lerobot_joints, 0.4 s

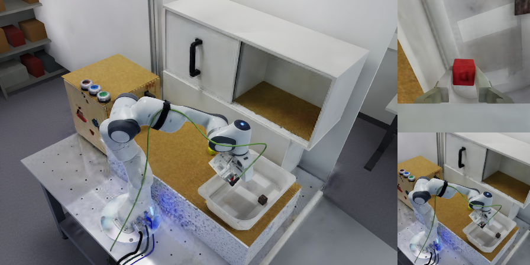R joints -25 -19 -24 -135 -9 117 17, 285 -344 111, 1 0 -100, -25 -97 -1, 32. Camera -627 -897 1269, 58 50 -65, 68 -73 5
{"j1.pos": -24.8, "j2.pos": -19.4, "j3.pos": -23.8, "j4.pos": -135.4, "j5.pos": -8.7, "j6.pos": 117.4, "j7.pos": 17.5, "grip.pos": 40}

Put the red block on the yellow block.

{"j1.pos": -24.1, "j2.pos": -21.3, "j3.pos": -21.2, "j4.pos": -132.6, "j5.pos": -8.8, "j6.pos": 111.9, "j7.pos": 21.1, "grip.pos": 0}
